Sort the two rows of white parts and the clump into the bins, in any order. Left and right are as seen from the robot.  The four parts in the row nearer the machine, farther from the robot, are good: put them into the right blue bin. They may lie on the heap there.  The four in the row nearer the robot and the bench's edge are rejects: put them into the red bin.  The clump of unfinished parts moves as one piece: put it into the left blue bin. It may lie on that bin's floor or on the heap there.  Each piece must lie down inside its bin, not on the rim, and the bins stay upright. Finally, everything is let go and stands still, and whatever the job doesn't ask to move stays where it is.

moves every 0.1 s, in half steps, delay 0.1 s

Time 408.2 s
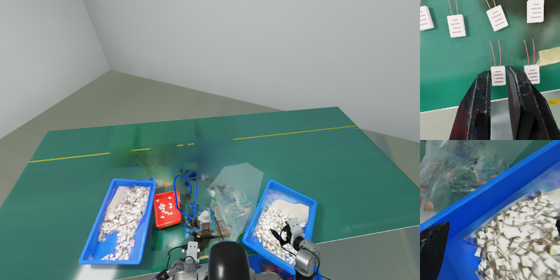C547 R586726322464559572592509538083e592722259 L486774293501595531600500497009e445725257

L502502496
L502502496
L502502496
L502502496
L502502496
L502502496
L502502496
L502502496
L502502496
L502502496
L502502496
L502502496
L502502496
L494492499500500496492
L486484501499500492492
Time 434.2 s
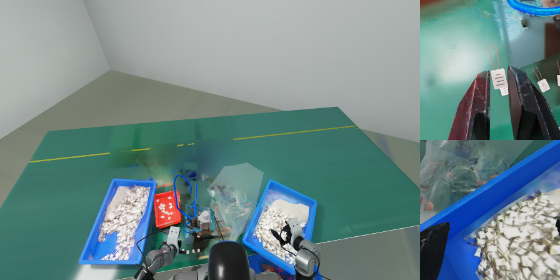C547 R586726322464559572592509539083e592722259 L468757311515586549599489490010e438706252

L475488529506492503491
L475488529506492501491
L472490527506492501491
L473486531508492501491
L473486533508492503491
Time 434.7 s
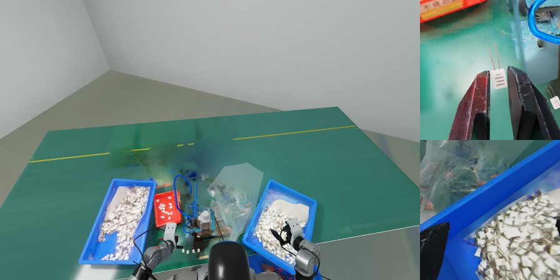C547 R586726322464559572592509539083e592722259 L463755316511584553599491494010e437706254

L473486533508492503491
L473488531506492503491
L473490529504492504491
L473490531506492503491
L475492531504492502491
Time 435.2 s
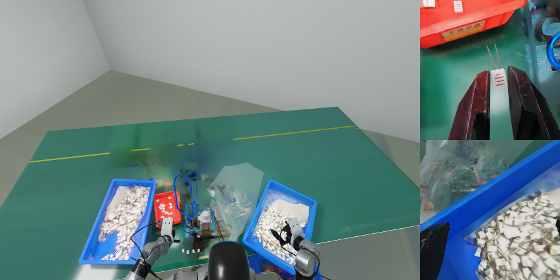C547 R586726322464559572592509539083e592722259 L458753322507582556600493498010e437705257

L477492532504492502491
L475490533504492502491
L477494530502492502491
L479494532502492502491
L479494534502492502491
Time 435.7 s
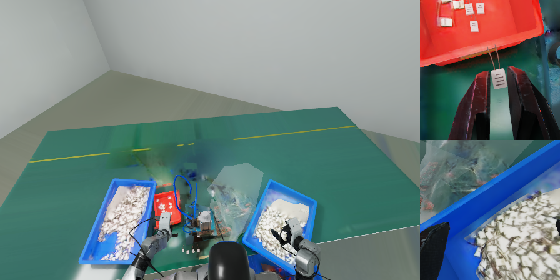C547 R586726322464559572592509539083e592722259 L454752328503581558600495502010e436705261

L479498532500492500491
L481500532498492500491e505518530
L481502532498494502491e507524531
L483508530496494502491
L478514526494492505491
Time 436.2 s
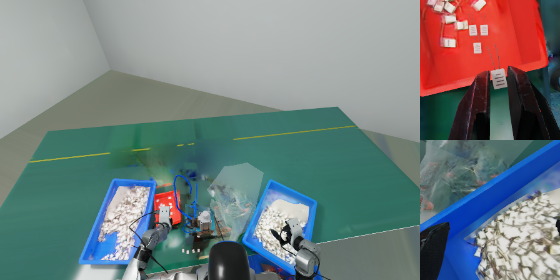C547 R586726322464559572592509539083e592722259 L453752335502581558600494505010e437707268

L483514528494492505491
L485516528494492505491
L486520525492492503491
L486520523492492503491e517530532
L487514515496494502491e514526523
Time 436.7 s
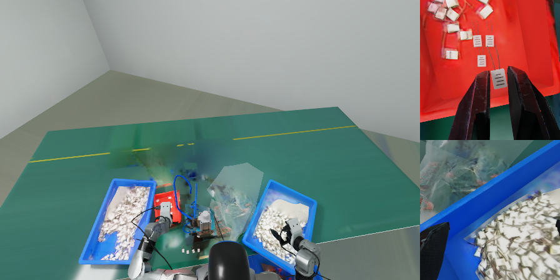C547 R586726322464559572592509539083e592722259 L452756341499584554600496509010e439711275

L491512513496494502491
L486502517500492504491
L492506519498494502491
L493510515
L493508515498496502491
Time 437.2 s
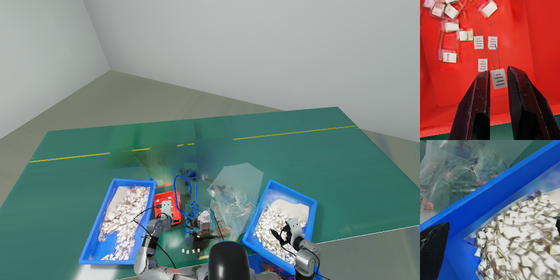C547 R586726322464559572592509539083e592722259 L451761343496586550599497512010e442715280

L495506515
L497504514500496500491
L497502514500496500491
L499502514
L497502512500496502491
